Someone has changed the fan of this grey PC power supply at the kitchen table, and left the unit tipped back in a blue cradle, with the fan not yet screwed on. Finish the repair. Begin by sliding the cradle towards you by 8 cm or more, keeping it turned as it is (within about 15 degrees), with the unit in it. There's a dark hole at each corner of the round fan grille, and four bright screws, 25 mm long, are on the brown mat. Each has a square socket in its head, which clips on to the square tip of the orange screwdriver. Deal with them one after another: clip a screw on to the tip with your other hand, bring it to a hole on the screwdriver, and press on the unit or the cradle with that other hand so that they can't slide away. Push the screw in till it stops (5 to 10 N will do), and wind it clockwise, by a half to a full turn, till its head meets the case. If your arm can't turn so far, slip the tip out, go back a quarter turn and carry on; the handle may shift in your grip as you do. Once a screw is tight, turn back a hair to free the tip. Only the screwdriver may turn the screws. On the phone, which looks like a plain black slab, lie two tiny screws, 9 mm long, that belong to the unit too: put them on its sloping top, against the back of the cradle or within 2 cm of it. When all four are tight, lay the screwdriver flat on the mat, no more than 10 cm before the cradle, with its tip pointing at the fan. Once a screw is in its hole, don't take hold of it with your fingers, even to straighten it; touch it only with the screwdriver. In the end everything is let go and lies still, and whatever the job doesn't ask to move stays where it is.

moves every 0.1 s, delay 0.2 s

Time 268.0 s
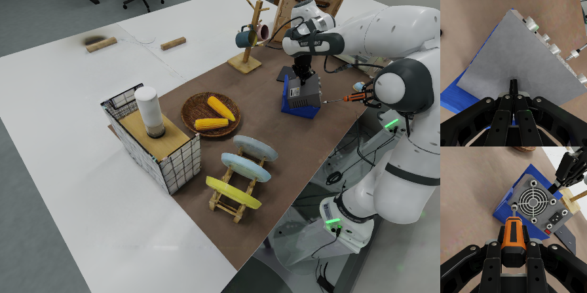C556 R664647418417553519485446583025e808572394 L618657447537592490542474413000e624563342

L508506496
L508506496
L508506496
L508506496
L508506496
L508506496
L508506496
L508506496
L508506496
L508506496
R500501500 L508506496
R499501500 L508506496
L508506496
R499501501 L508506496
R498500501 L508506496
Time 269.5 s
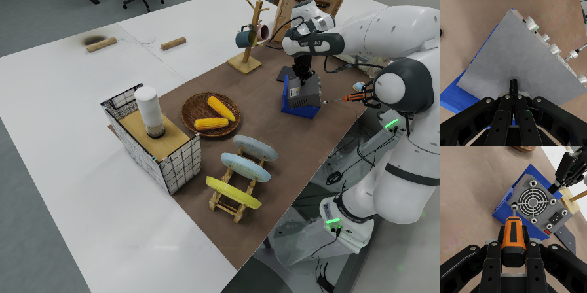C556 R664647418417552519485446583025e808573394 L618657447537592490542474413000e624563342

L508506496
R498500500 L508506496
L508506496
L508506496
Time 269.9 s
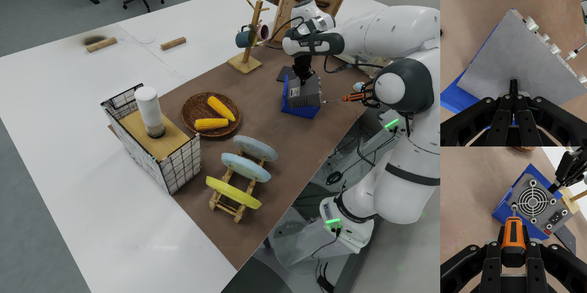C556 R664648418417552519485446583025e808573393 L618657447537592490542474413000e624563342

L508506496
L508506496
L508506496
L508506496
L508506496
L508506496
L508506496
L508506496
L508506496
L508506496
L508506496
L508506496
L508506496
L508506496
R499501500 L508506496
R498502500 L508506496
R496503500 L508506496
R495503500 L508506496
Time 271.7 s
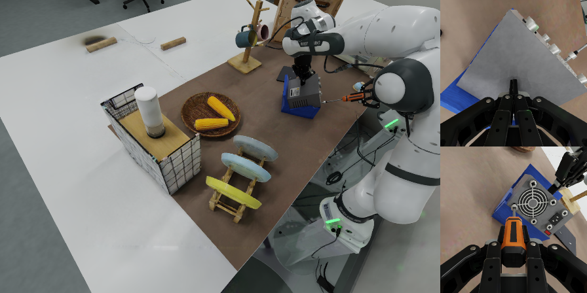C556 R663648418417552519485446583025e808573392 L618657447537592490542474413000e624563342

R495503501 L508506496
R496504501 L508506496
R497504502 L508506496
R497505501 L508506496
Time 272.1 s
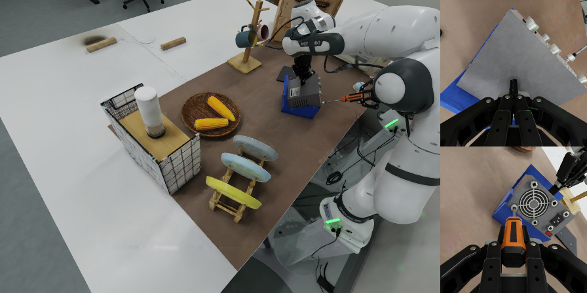C556 R662648418417552519485446583025e807574391 L618657447537592490542474413000e624563342

R498505501 L508506496
R498504501 L508506496
R499503501 L508506496
R500503501 L508506496
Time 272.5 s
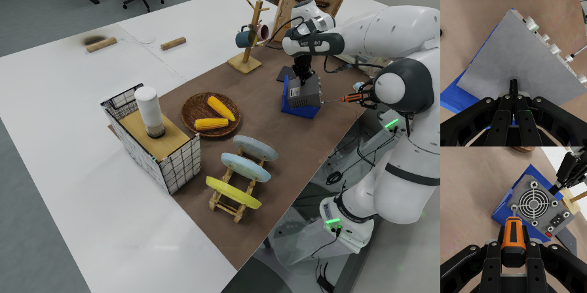C556 R661649418417552519485446583025e806575390 L618657447537592490542474413000e624563342

R500503501 L508506496
R500503501 L508506496
R500503500 L508506496
R500503500 L508506496
R500503500 L508506496
R500503500 L508506496
R500502500 L508506496
R500502501 L508506496
R500502501 L508506496
R500502501 L508506496
R500501500 L508506496
L508506496
R500501500488508502490 L508506496
R499501500476516505490 L508506496
R499500499466522507490 L508506496
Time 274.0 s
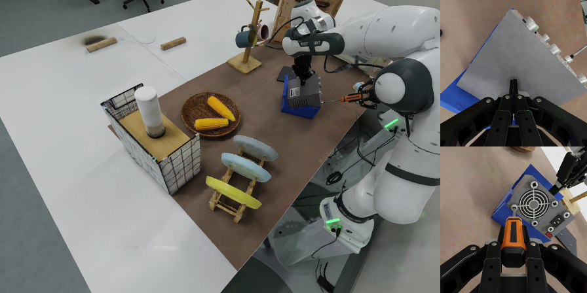C556 R661649418417552520487447584025e806576390 L618657447537592490542474413000e624563342

R498499499462525508490 L508506496
R498499499459526508490 L508506496
R498499500458526508490 L508506496
R498499500458526508490e491490507 L508506496
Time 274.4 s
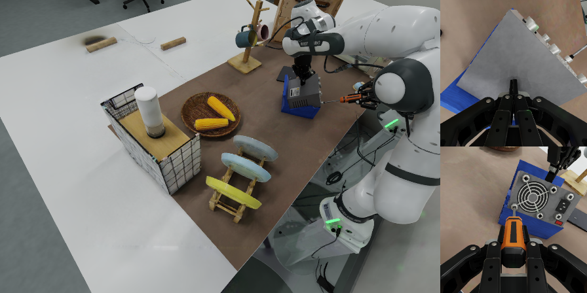C556 R661650418416551520514484598025e805576389 L618657447537592490542474413000e624563342

R498499500458527508490e491490507 L508506496
R498499499458527508490 L508506496
R498499499457527508490 L508506496
R498499500457527508490 L508506496
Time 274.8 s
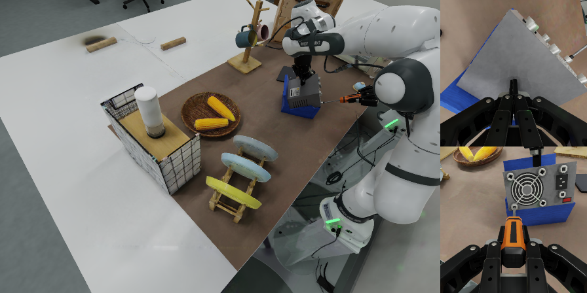C556 R661650418416550521536522591025e804575389 L618657447537592490542474413000e624563342

R498498500457527507490 L508506496
R498498500457526507490 L508506496
R498498500457527507490 L508506496
R498499500456527507490 L508506496
